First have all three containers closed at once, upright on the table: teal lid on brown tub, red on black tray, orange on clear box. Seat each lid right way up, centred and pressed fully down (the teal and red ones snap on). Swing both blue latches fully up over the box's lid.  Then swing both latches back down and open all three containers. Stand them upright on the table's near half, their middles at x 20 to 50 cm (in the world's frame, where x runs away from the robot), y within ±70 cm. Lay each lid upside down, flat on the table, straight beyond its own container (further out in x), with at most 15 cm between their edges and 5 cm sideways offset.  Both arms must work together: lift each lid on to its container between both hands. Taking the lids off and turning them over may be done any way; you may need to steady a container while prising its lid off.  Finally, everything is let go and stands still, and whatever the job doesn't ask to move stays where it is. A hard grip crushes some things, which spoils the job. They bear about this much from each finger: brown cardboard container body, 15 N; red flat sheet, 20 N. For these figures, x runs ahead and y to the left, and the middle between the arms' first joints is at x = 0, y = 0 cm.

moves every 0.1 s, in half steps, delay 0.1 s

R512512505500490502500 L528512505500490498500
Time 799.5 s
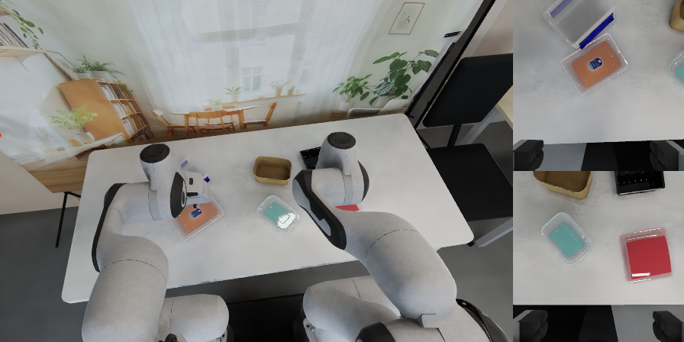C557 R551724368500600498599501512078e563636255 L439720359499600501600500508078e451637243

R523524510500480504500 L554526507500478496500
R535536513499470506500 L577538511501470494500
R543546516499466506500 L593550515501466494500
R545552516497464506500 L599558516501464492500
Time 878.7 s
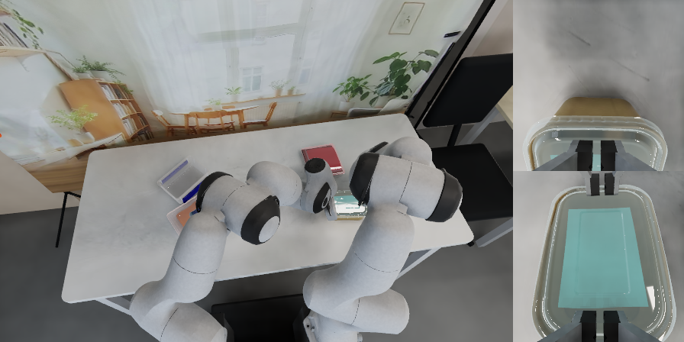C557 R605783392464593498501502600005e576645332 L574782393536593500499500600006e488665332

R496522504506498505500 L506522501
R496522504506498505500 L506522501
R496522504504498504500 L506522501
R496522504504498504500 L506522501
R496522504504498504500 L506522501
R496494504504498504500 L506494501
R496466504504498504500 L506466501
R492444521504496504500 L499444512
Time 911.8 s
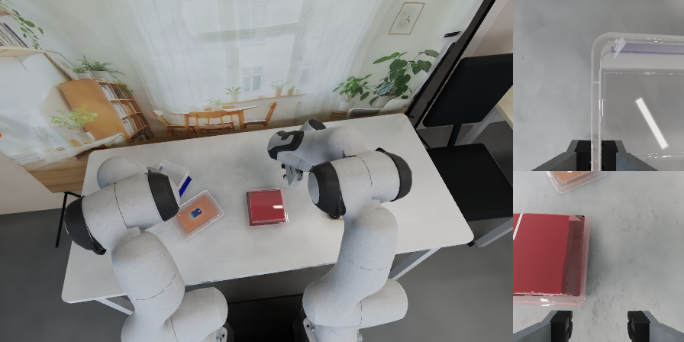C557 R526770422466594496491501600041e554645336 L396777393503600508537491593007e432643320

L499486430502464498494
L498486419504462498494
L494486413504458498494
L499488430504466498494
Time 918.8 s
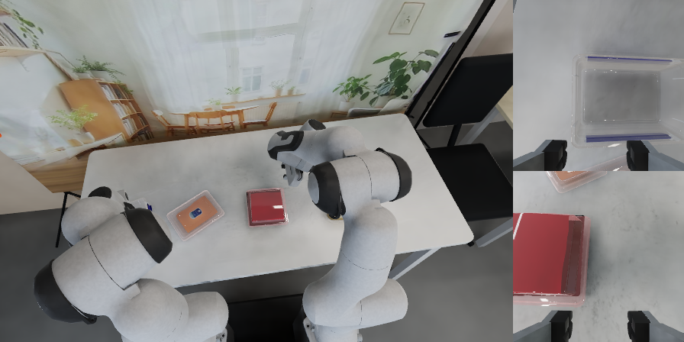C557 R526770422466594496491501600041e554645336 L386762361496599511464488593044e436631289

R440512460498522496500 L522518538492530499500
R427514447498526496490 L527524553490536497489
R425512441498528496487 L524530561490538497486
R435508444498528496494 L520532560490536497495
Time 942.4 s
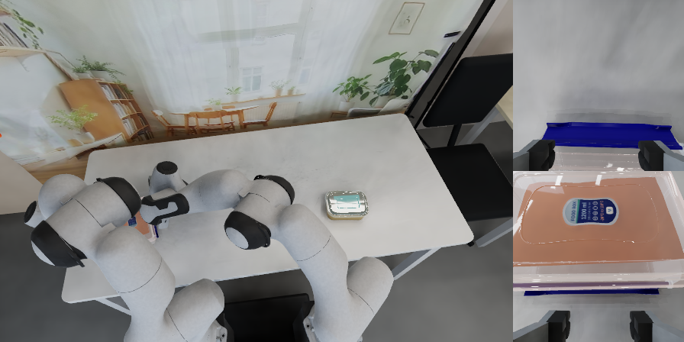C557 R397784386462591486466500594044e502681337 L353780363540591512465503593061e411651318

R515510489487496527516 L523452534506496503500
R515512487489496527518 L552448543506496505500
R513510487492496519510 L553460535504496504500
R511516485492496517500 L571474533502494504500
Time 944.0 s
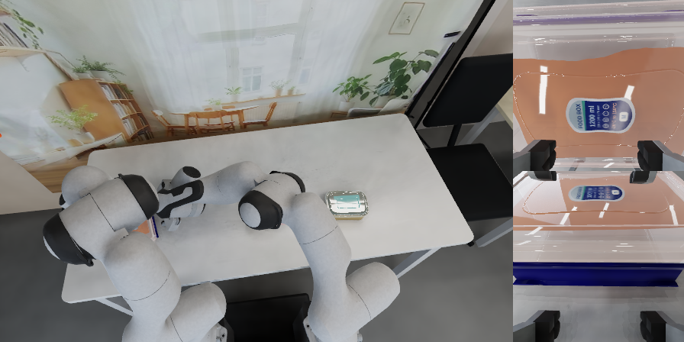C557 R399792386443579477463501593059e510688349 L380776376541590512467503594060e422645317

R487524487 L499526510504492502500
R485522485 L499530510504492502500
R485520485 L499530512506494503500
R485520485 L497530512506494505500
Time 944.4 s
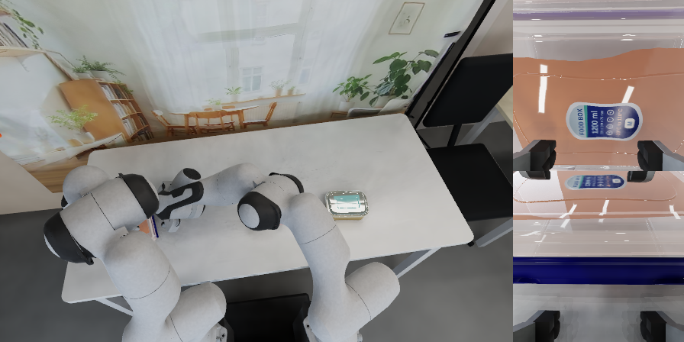C557 R398795385443579477464501593059e509691349 L380779376541590512465503594060e422645318

R489516487 L497524512506494505500
R491514487 L497524510504496502500
R493510489 L497524510504496502500
R493508489 L497524508504496502500
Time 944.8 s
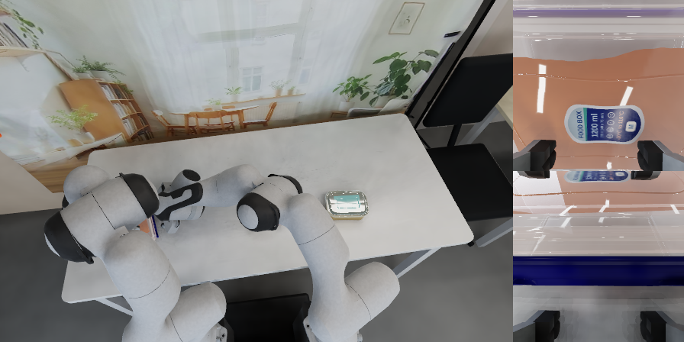C557 R397796385443579477464501593059e509692349 L380779376541590513464502593060e421646318

R493506487 L497524508504496502500
R493506487 L497524508504496502500
R495506487 L497524506
R497506492 L497522506
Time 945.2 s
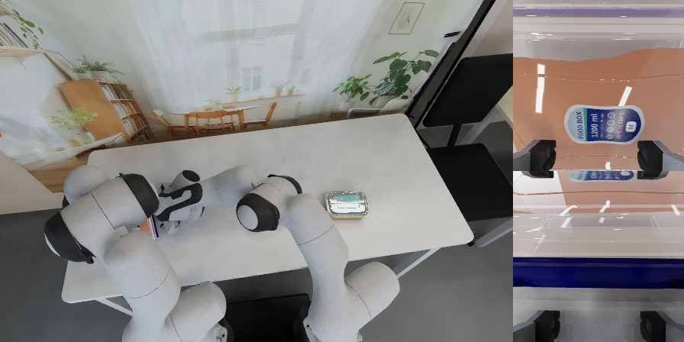C557 R397797384443579477463500593059e508693349 L380779377540590514464502593060e421646318

R500504498 L497522506
L497522506
R504500504 L498522504
R502500504 L498522504
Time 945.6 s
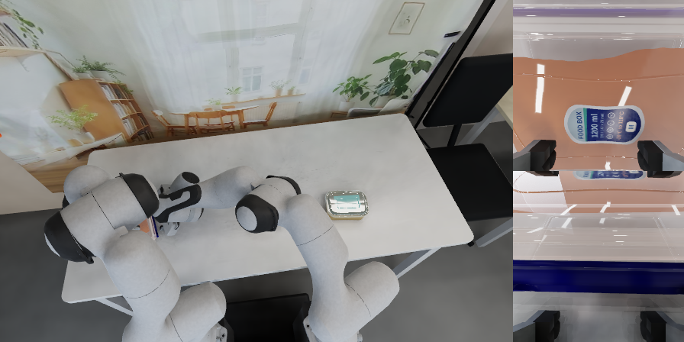C557 R396797383442578477463500593059e508693348 L380779377540590514464502593060e421646318

L498522504
L498522504
L498522504
L498522504
L498522504
L498522504
L498522504
R496498498 L498522504
R490498495 L498522504
R486498495 L498522504
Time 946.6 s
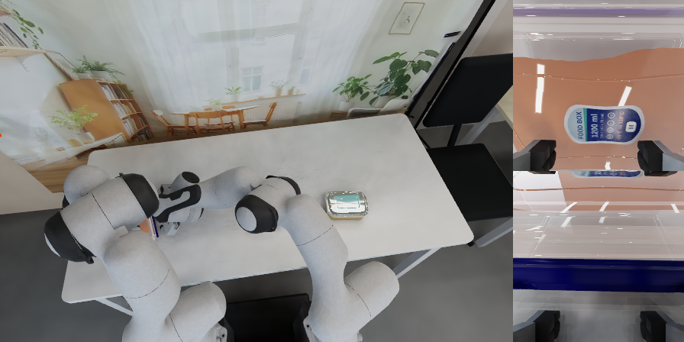C557 R396797384443579477463500593059e507693348 L380779377540590514464502593060e421646318

R483500492 L498522504
R481500492 L498522504
R480502494 L498522504
R480504494 L498522504
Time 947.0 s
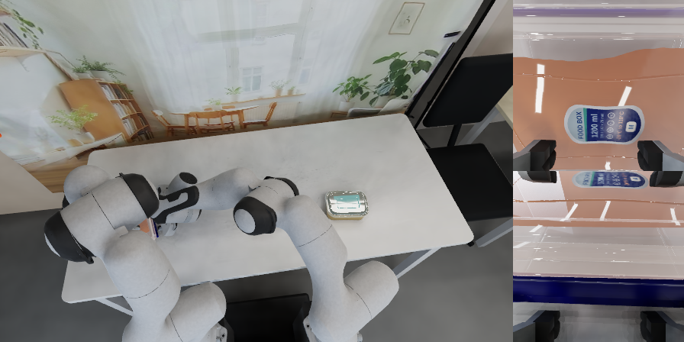C557 R394797383443579477462498592059e506693347 L380779377540590514464502593060e421646318

R480504494 L498522504
R484500496491502509500 L498522504
R488496497488502521500 L498522504
R490492499483502531500 L498522504
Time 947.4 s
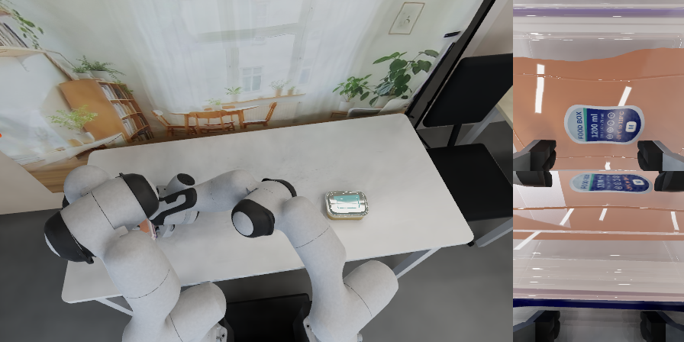C557 R392797382442578477462499593059e505695347 L380779377540590514464501593060e421646318

R492488499482500538500 L500522504
R492484499482500542500 L500522504
R492482499484502543500 L500522504
R492482499489502533500 L500522504
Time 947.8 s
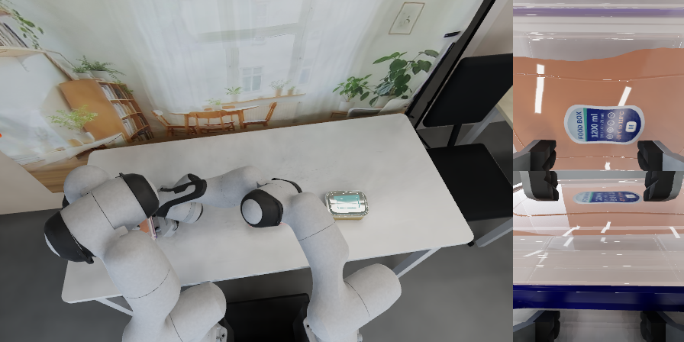C557 R391797381431566471462501593059e511700353 L380779377540590514464501593060e421646318

R494484499494502522500 L500522504
R492484497499502512500 L500522504
R490484495501502508500 L500522504
R491484493501502506500 L500522504
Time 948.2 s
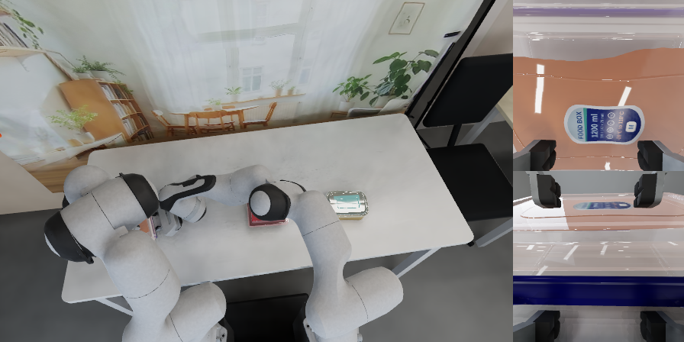C557 R391797382425558469462502593059e516705356 L380779377540590514464501593060e421646318

R492486495 L500522504
R494486495 L500522504
R496486496 L500522504
R498486496 L502522504
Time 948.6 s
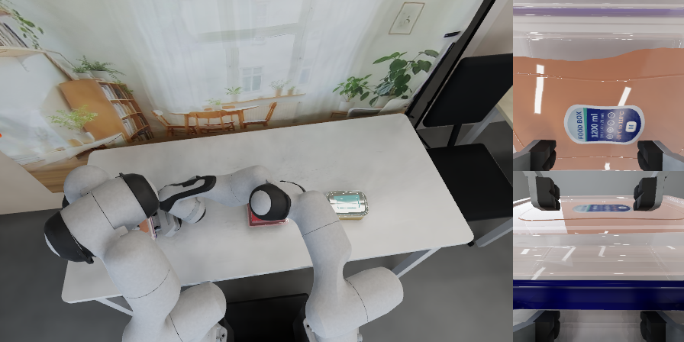C557 R391796382424557470464500593059e516705357 L380779377540591514464501593060e421646318

R498486496 L502522504
R498488496 L502522504
R498488496 L502522504
R498488496 L502522504
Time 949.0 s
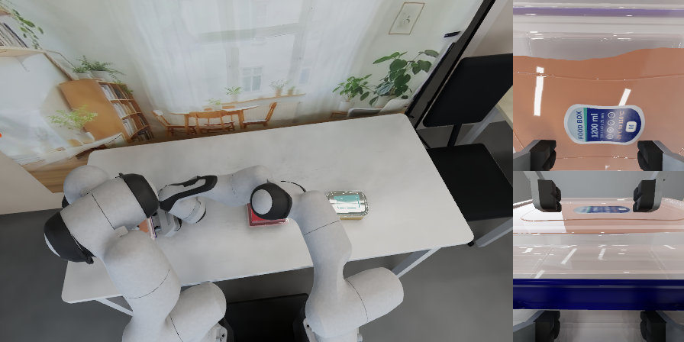C557 R391796382423556470464500593059e517706357 L380779377540591515464501593060e421646318

R498490496 L504524504
R500492498 L506524505
R506492499 L506526505
R512490501 L506526505
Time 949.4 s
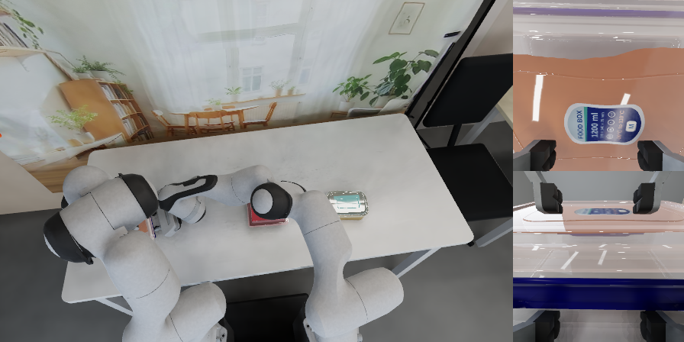C557 R390795382423556470464500593059e517706357 L379779377540591515464501593060e421646318

R518488504 L506526505
R522486506 L506526505
R524484506 L506526505
R524482506 L506526505
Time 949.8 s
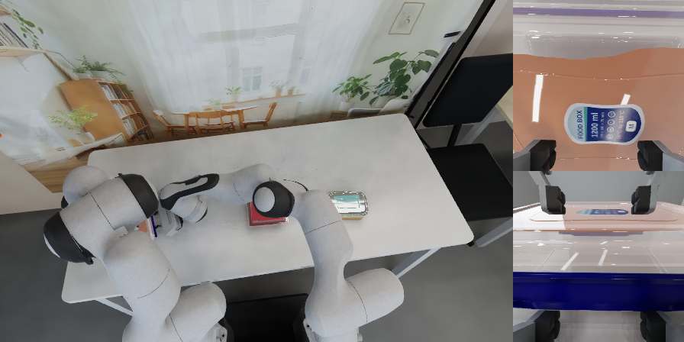C557 R392795382422555470464500593059e519705358 L379779377540591515464501593060e421646318

R522482506 L506526505
R522484506 L508526505
R520490504 L510526505
R524500504 L509524507
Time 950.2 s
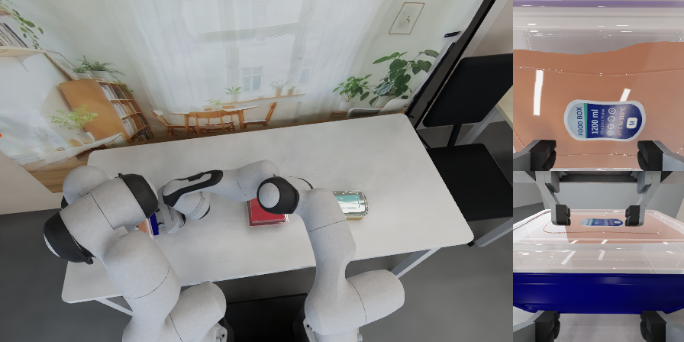C557 R395791384422555470463499593059e521702359 L379779377539591515463501593060e421646318

R522512502499500494500 L510522505
R528526505499500490500 L510522505
R531536509499500488500 L508522505
R531538511499502486500 L508522505
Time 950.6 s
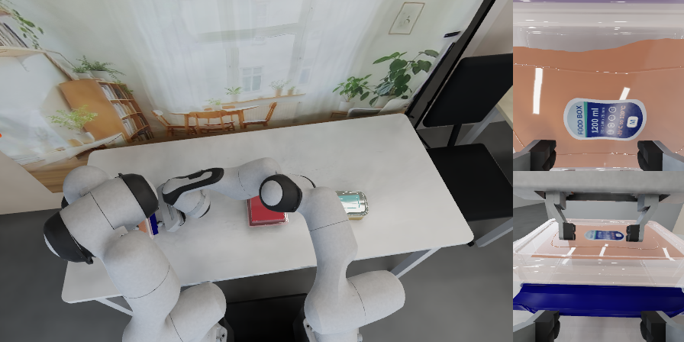C557 R395788383422554469462498593059e523699360 L379779377539591515463500593060e421646318

R531540513499502488500 L508522505
R529538513499502488500 L508522505
R525536512499502488500 L508522505
R525534514499502488500 L508522505
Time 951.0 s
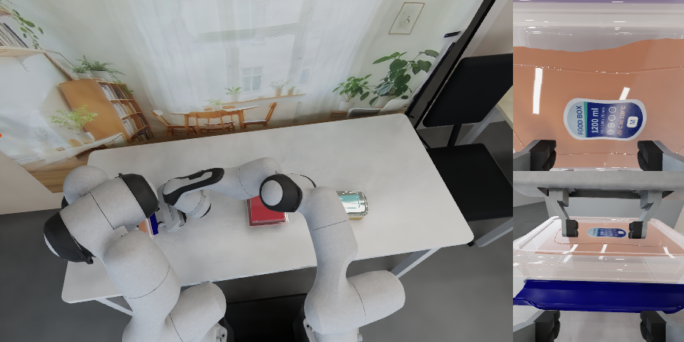C557 R396788383422555469462498592059e523699360 L379779377539591515463500593060e421646318

R525534514499502490500 L508522505
R519530512499502490500 L508522505
R510518505497502494500 L508522505
R500508498 L508522505
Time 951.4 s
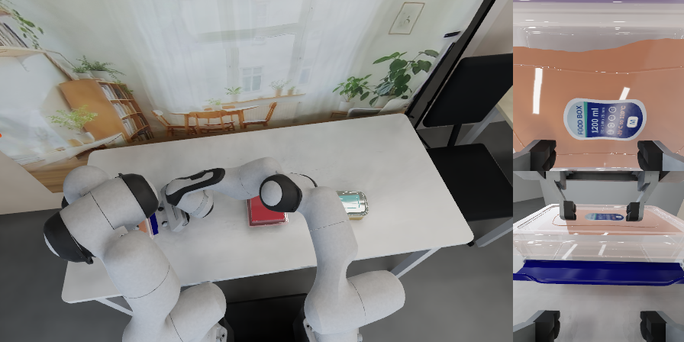C557 R399792385424558470463499593059e523699360 L379779377539591515463500593060e421646318

R494500497 L508522505
R494498499 L508522505
R496498502 L508522505
R498500504 L508522505
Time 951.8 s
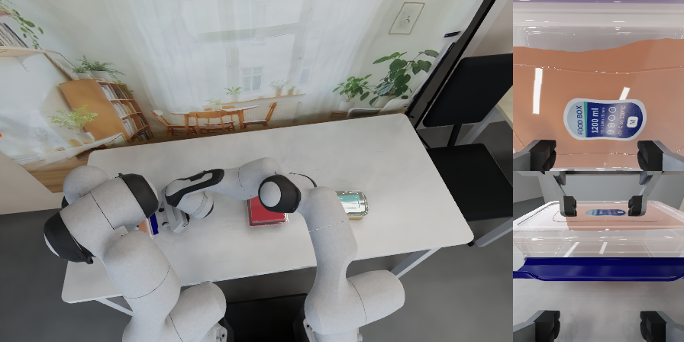C557 R399792384425559470463501593059e523699359 L379779377539591515463500593060e421646318

R500502504 L508522503
R500502504 L506522503
L506522503
L508522503
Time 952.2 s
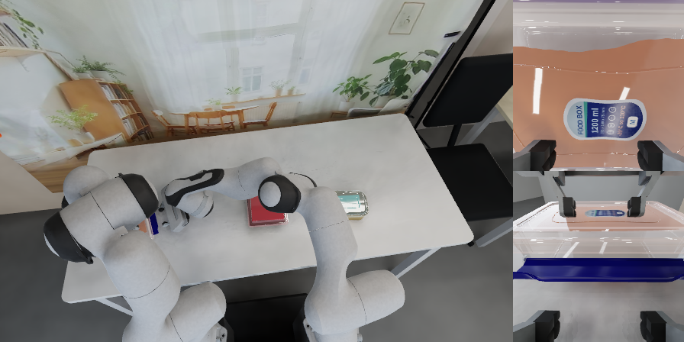C557 R399792385425559470463500593059e522698359 L379779377539591515463500593060e421646318

L508522503
L506522503
R492508499503500494500 L506522503
R484514496505500488500 L506522503
R478518496507502485500 L506522503
R473518493508502481500 L506522503
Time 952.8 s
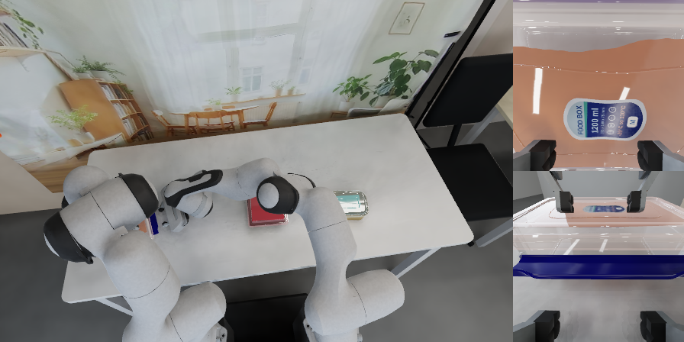C557 R398794385427561470463501593059e520699358 L379779377539591515463500593060e421646318

R471508493510502481500 L506522503
R471500493510502481500 L506522503
R482488498507500487500 L506522503
R496480504505500492500 L506522503
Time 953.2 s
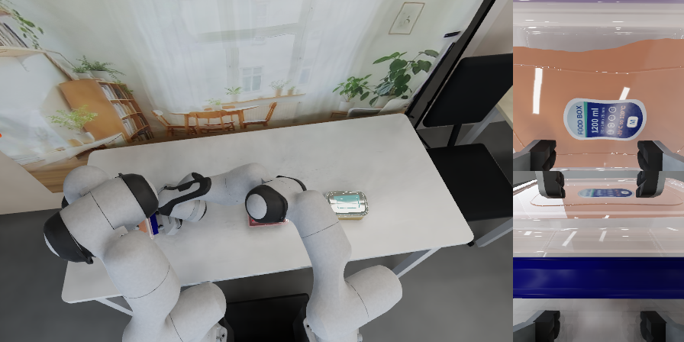C557 R395796383432568472463501593059e514698354 L379779377539591515463500593060e421646318

R507476507 L506522503
R515474509 L506522503
R516474506 L506522503
R514474499 L506522503
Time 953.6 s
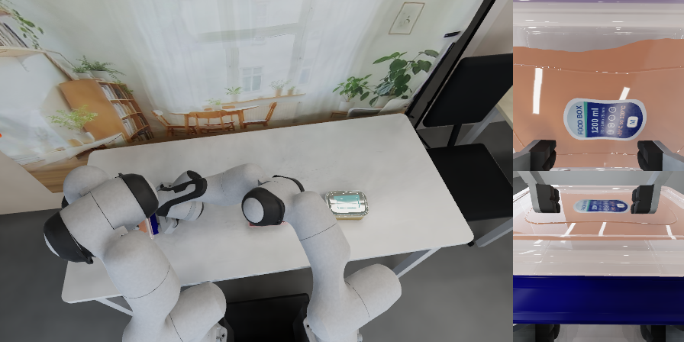C557 R393793384433570474463499593059e511696352 L379779377539591515463500593060e421646318

R513474495 L506522503
R511474493 L506522503
R509474491 L506522503
R505474488 L506522503
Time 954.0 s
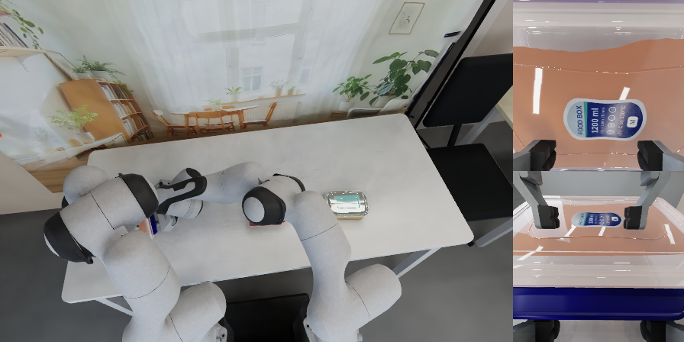C557 R392790385433570474463499593059e512694352 L379779377539591515463500593060e421646318

R501476486 L506522503
R498478484 L506522503
R502484484 L506522503
R505492486 L506522503
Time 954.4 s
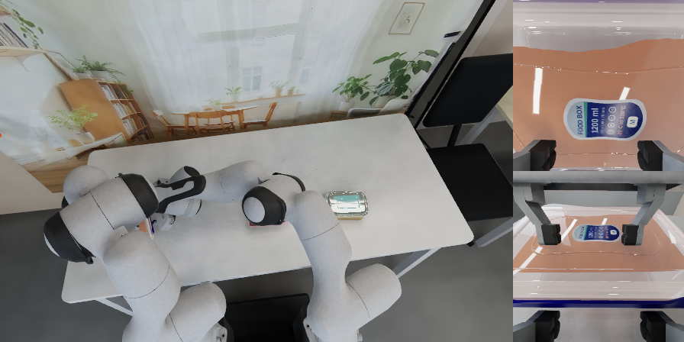C557 R391786384433570474463499593059e512692351 L379779377539591515463500593060e421646318

R509496491 L506522503
R509498491 L508522503
R509498491 L508522503
R509498491 L506522503
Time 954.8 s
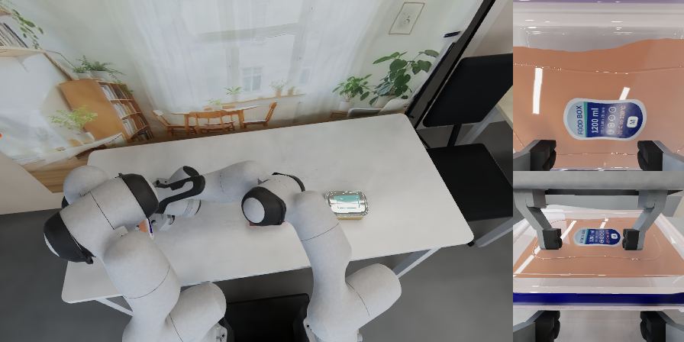C557 R390786384433570474463499593059e511692351 L379779377539591515463500593060e421646318

R509498491 L508522503
R509498493 L506522503
R506498497 L506522503
R504498500 L508522503
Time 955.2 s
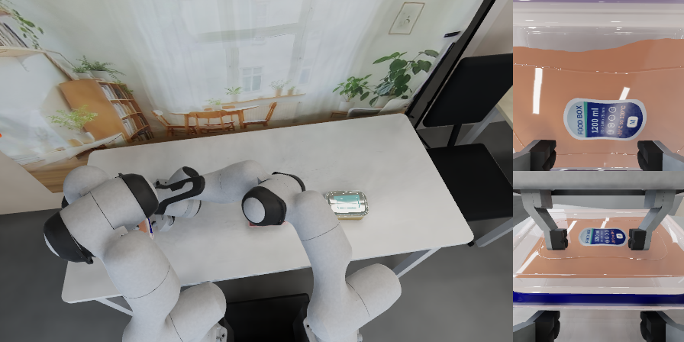C557 R391786382434570474463500593059e512690351 L379779377539591515463500593060e421646318

R504500504 L508522503
R502500504 L506522503
R502502504 L506522503
L506522503
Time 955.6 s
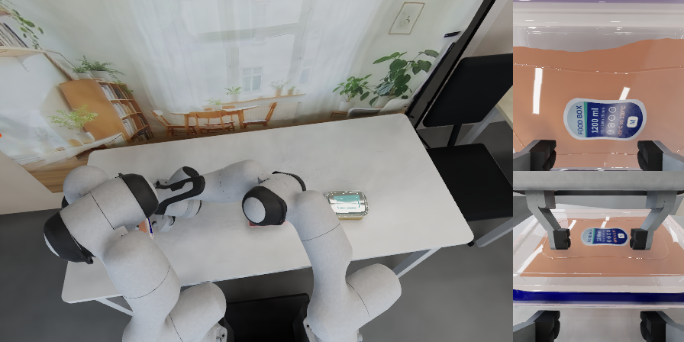C557 R392785382434571474463500593059e512690351 L379779377539591515463500593060e421646318

L506522503
L506522503
L506522503
L506522503
L506522503
L506522503
L506522503
L506522503
L506522503
L506522503
L506522503
R504498502503500490500 L506508505
R512494505508500479500 L503494506
R517490510513500469500 L499478508
R521482510514500461500 L497464508
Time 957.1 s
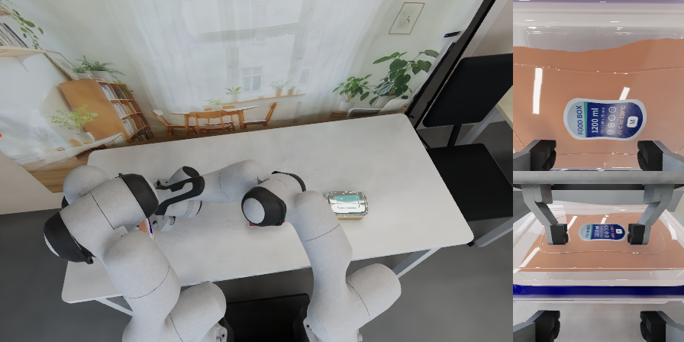C557 R393786383437573476464500593059e511689349 L379779377539591515463500593060e421646318

R520464506514500459500 L472458499500500496500
R519452508514500459500 L447450489503500494500
R514442505511500465500 L422454476503500492500
R508436505509500471500 L403462465503500490500
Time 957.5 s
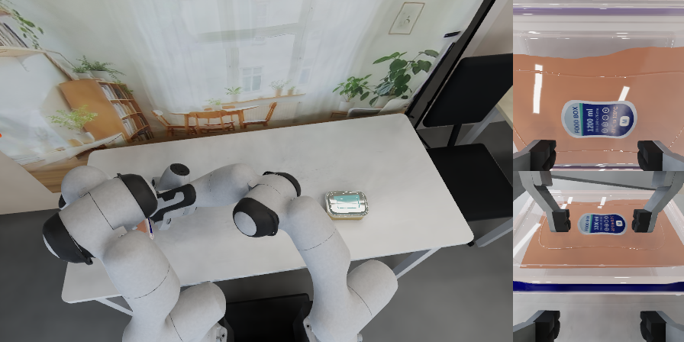C557 R394783384449584481464499593059e506682343 L376777377540590516463500593060e420646318

R508446503506500476500 L415472468503502490500
R488460497504500482500 L413484468503502490500
R471474491502500484500 L412492472503504490500
R467484491501500488500 L422496476501504492500
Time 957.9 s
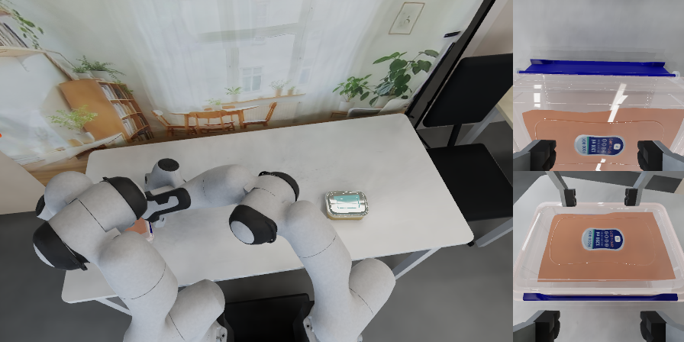C557 R394776383456588484464499593059e504677338 L366774372543588518462500592060e416647316

R451492487501500490500 L416500476501504490500
R439498486501500492500 L410502473503504488500
R446504493501500492500 L424500477503504490500
R434508492501500492500 L441524482503504486500
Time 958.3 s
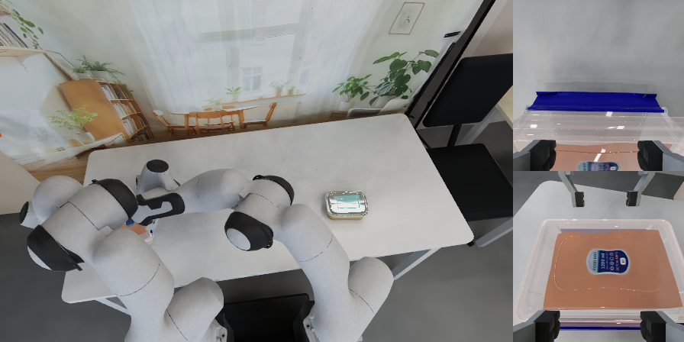C557 R388773379458589484463500593059e501678335 L356775368547586520462500592060e410651317

R427510491501500494500 L461546490506504482500
R417510488501502494500 L480560500506504480500
R413510486503502494500 L487564509508502483500
R432512494503502494500 L489546513507502489500
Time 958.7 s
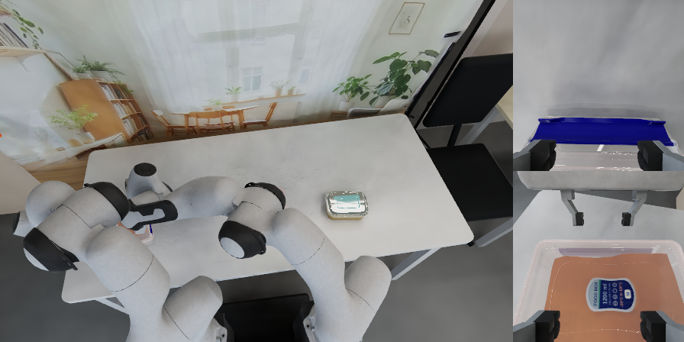C557 R378773375459589483463500593059e496685332 L350783365554582520463502593060e402658319

R444520499503502494500 L491536515507500493500
R457528506503502494500 L492526517507500495500
R469526511503502494500 L493514515506500497500
R479528512503500494500 L491508513506498499500
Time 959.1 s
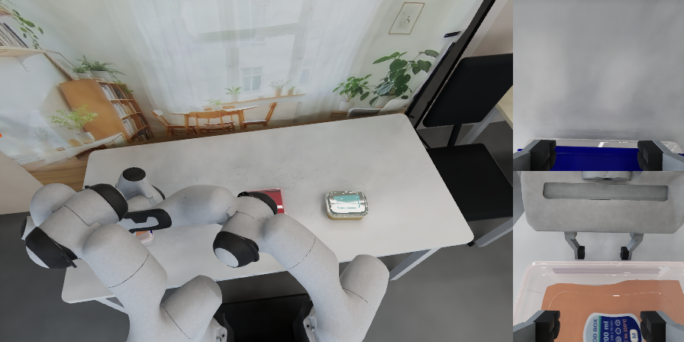C557 R370774372459590483463501593059e492693330 L351792365557580520464503593060e398664322

R485530511503500494500 L491506513
R491522511503500494500 L487498511
R493520509505500494500 L487500511
R493520509505500494500 L487500511
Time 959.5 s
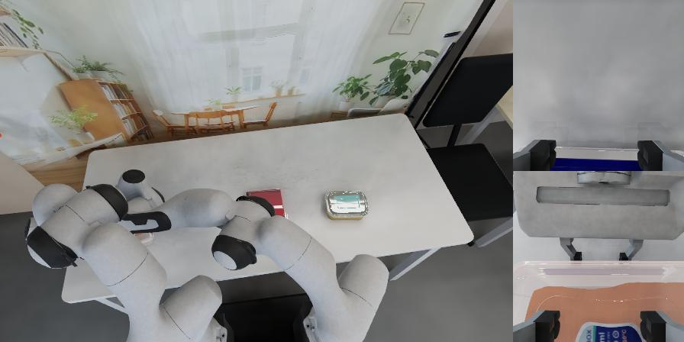C557 R369778372459589483463501593059e490697330 L352794366558579520464503593060e397666323

R493518507505500494500 L487502511
R493520507505500494500 L487504511
R495522508 L487504511
R495526508503500494500 L487504511
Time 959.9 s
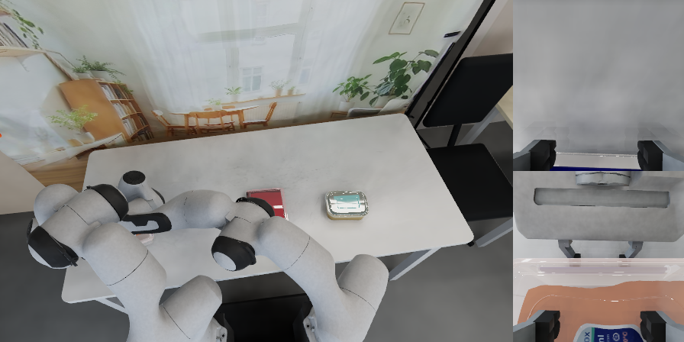C557 R368780373459589483463501593059e490699330 L353796366559579520464503593060e397667323

R497526506503500494500 L485500511
R499526506503500494500 L483494510
R499526506503500494500 L483494510
R499526506503500494500 L483494510
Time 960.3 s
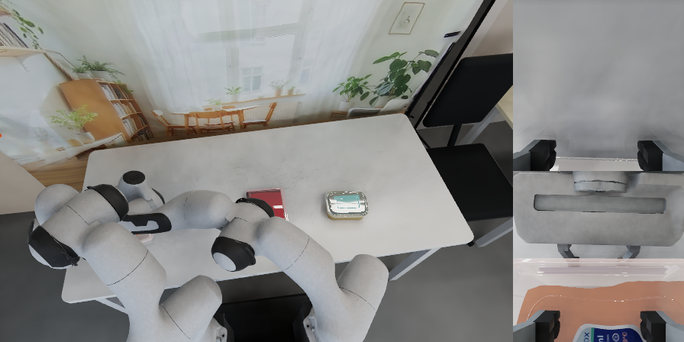C557 R368780373458589483463500593059e490700330 L353797366559578520464503593060e397667324

R499526506503500494500 L483494510
R502526504503500494500 L483494510
R502526504503500494500 L485494507
R502526504503500494500 L489494505
R502526504503500494500 L496496502
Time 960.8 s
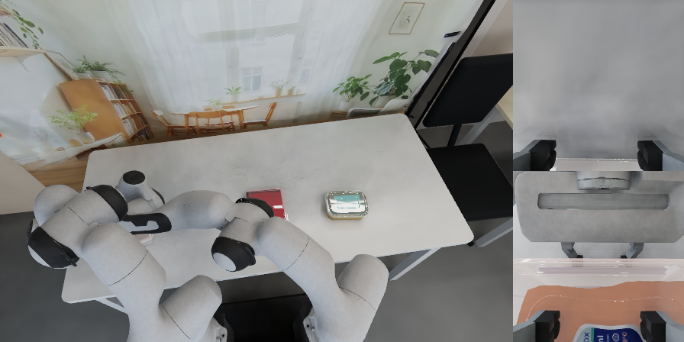C557 R368780373458589483463500593059e490700330 L352797367558579522463501593060e396668323

R502526504503500494500
R502526504503500494500
R502526504503500494500
R502526504503500494500
R502526504503500494500
R502526504503500494500
R502526504503500494500 L508498501
R502526504503500494500 L514498505
R502526504503500494500 L519498508
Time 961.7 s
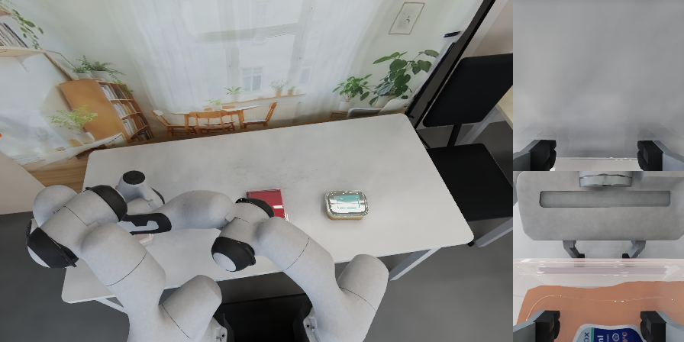C557 R368780373458589483463500593059e490700330 L351797368557579523463500593060e396668323

R502526504503500494500 L523498508
R502526504503500494500 L525498508
R502526504503500494500 L527498507
R502526504503500494500 L524496504
